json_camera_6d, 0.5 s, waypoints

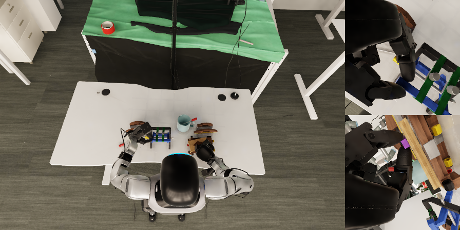R 183 170 1134, 25 -47 85, -95 -27 12, 8, tips 5 76 128, 3 92 123, -44 44 62. L -121 135 1108, 63 57 52, 1 66 -75, 12, tips 18 -71 128, 17 -87 130, -33 -36 59. Camera 1129, 2 -50 -87
{"right": {"position": [0.183, 0.170, 1.134], "rotation": [-0.173, 0.838, 0.517, -0.954, -0.273, 0.124], "gripper": 0.008, "thumb": [0.005, 0.076, 0.128], "index": [0.003, 0.092, 0.123], "middle": [-0.044, 0.044, 0.062]}, "left": {"position": [-0.121, 0.135, 1.108], "rotation": [0.774, -0.479, -0.414, 0.011, 0.665, -0.747], "gripper": 0.012, "thumb": [0.018, -0.071, 0.128], "index": [0.017, -0.087, 0.130], "middle": [-0.033, -0.036, 0.059]}}

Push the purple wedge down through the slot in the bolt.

{"right": {"position": [0.165, 0.147, 1.114], "rotation": [-0.325, 0.830, 0.452, -0.925, -0.378, 0.029], "gripper": 0.000, "thumb": [0.005, 0.076, 0.128], "index": [0.003, 0.092, 0.123], "middle": [-0.044, 0.044, 0.062]}, "left": {"position": [-0.121, 0.135, 1.108], "rotation": [0.774, -0.477, -0.415, 0.010, 0.666, -0.746], "gripper": 0.000, "thumb": [0.018, -0.071, 0.128], "index": [0.017, -0.088, 0.130], "middle": [-0.033, -0.036, 0.059]}}
